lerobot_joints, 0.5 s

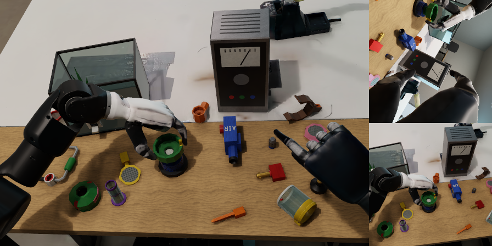R joints -20 -61 42 -7 -56 -4 -52, 395 -209 187, 58 73 -36, -6 48 88, 57, tips -18 66 182, -20 143 190, -26 87 129, -44 91 126, -64 96 121. L joints -47 17 -21 18 33 -20 -59, 450 31 66, -40 -29 -87, 59 -81 -1, 62, tips 9 84 159, 8 170 163, 19 114 109, 37 109 105, 54 114 103. Camera 12 -189 710, 60 23 -76, 19 -97 -14
{"right_j1.pos": -20.4, "right_j2.pos": -60.9, "right_j3.pos": 42.4, "right_j4.pos": -6.9, "right_j5.pos": -56.1, "right_j6.pos": -4.4, "right_j7.pos": -51.5, "right_grip.pos": 68, "right_thumb_x.pos": -18.3, "right_thumb_y.pos": 65.9, "right_thumb_z.pos": 181.8, "right_index_x.pos": -19.6, "right_index_y.pos": 142.9, "right_index_z.pos": 189.9, "right_middle_x.pos": -26.3, "right_middle_y.pos": 87.1, "right_middle_z.pos": 128.5, "right_ring_x.pos": -43.8, "right_ring_y.pos": 90.8, "right_ring_z.pos": 126.4, "right_little_x.pos": -64.5, "right_little_y.pos": 96.0, "right_little_z.pos": 121.0, "left_j1.pos": -47.0, "left_j2.pos": 16.9, "left_j3.pos": -20.7, "left_j4.pos": 18.3, "left_j5.pos": 32.8, "left_j6.pos": -19.9, "left_j7.pos": -59.3, "left_grip.pos": 78, "left_thumb_x.pos": 8.9, "left_thumb_y.pos": 83.8, "left_thumb_z.pos": 158.7, "left_index_x.pos": 8.5, "left_index_y.pos": 170.0, "left_index_z.pos": 162.8, "left_middle_x.pos": 19.4, "left_middle_y.pos": 114.2, "left_middle_z.pos": 109.3, "left_ring_x.pos": 36.5, "left_ring_y.pos": 109.4, "left_ring_z.pos": 105.3, "left_little_x.pos": 54.0, "left_little_y.pos": 113.6, "left_little_z.pos": 103.0}

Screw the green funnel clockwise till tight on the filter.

{"right_j1.pos": -20.4, "right_j2.pos": -60.9, "right_j3.pos": 42.4, "right_j4.pos": -6.9, "right_j5.pos": -56.1, "right_j6.pos": -4.4, "right_j7.pos": -51.5, "right_grip.pos": 74, "right_thumb_x.pos": -18.4, "right_thumb_y.pos": 66.7, "right_thumb_z.pos": 181.8, "right_index_x.pos": -19.6, "right_index_y.pos": 142.4, "right_index_z.pos": 190.0, "right_middle_x.pos": -26.3, "right_middle_y.pos": 87.1, "right_middle_z.pos": 128.5, "right_ring_x.pos": -43.8, "right_ring_y.pos": 90.8, "right_ring_z.pos": 126.4, "right_little_x.pos": -64.5, "right_little_y.pos": 96.0, "right_little_z.pos": 121.0, "left_j1.pos": -44.2, "left_j2.pos": 19.2, "left_j3.pos": -25.4, "left_j4.pos": 6.3, "left_j5.pos": 35.1, "left_j6.pos": -1.0, "left_j7.pos": -56.4, "left_grip.pos": 22, "left_thumb_x.pos": 8.9, "left_thumb_y.pos": 83.7, "left_thumb_z.pos": 158.7, "left_index_x.pos": 8.5, "left_index_y.pos": 170.0, "left_index_z.pos": 162.8, "left_middle_x.pos": 19.4, "left_middle_y.pos": 114.2, "left_middle_z.pos": 109.3, "left_ring_x.pos": 36.5, "left_ring_y.pos": 109.4, "left_ring_z.pos": 105.2, "left_little_x.pos": 54.0, "left_little_y.pos": 113.6, "left_little_z.pos": 103.0}
